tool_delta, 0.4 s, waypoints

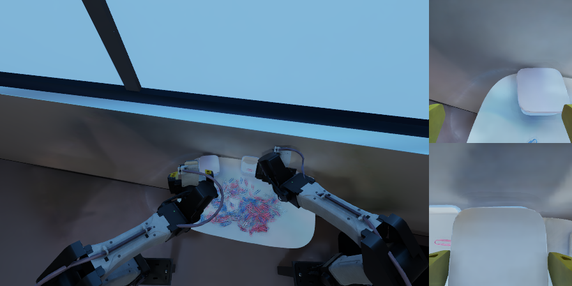R 217 811 313, 11 79 60, 98 1 -20, 79. L -85 758 277, -7 51 86, 100 1 8, 93. Camera 898, -1 89 46, 100 1 0

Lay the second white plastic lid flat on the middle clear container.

R499437512498500501497 L500500500500500500501
